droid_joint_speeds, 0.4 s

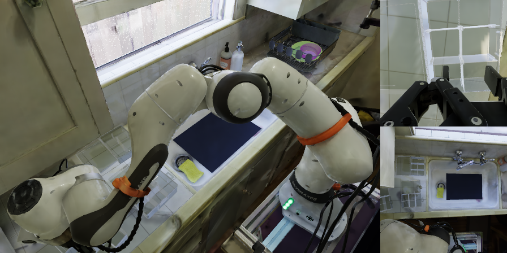R joints 35 55 39 -79 -41 119 -16, 339 638 100, 4 -4 -100, -99 -15 -3, 51. Camera -49 565 868, 51 -46 -73, -67 -74 0

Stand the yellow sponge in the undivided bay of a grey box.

[-0.19, -0.27, 0.00, -0.43, 0.04, 0.12, 0.29, 0.00]
